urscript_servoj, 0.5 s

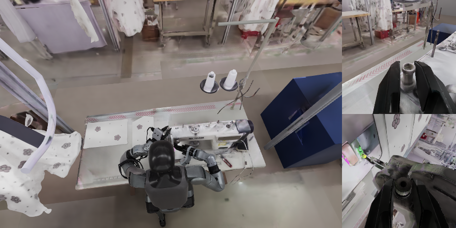R joints -1 -38 -14 -41 -43 -50 42, 201 -67 125, 48 76 -43, -2 50 87, 19. L joints -55 38 -18 -49 -87 50 44, 272 -28 246, 70 -71 -5, -71 -71 -1, 16. Camera -191 -16 1169, 52 -3 -85, -7 -100 -1
servoj([-0.0102, -0.6695, -0.2526, -0.7095, -0.7478, -0.8728, 0.7381]) # right
rq_move(197) # right
servoj([-0.9589, 0.6579, -0.3096, -0.8613, -1.5200, 0.8760, 0.7641]) # left
rq_move(204) # left

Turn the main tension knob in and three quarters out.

servoj([-0.0101, -0.6770, -0.2583, -0.7063, -0.7324, -0.8850, 0.7436]) # right
rq_move(146) # right
servoj([-0.9512, 0.6584, -0.3086, -0.8732, -1.5220, 0.8685, 0.7812]) # left
rq_move(161) # left
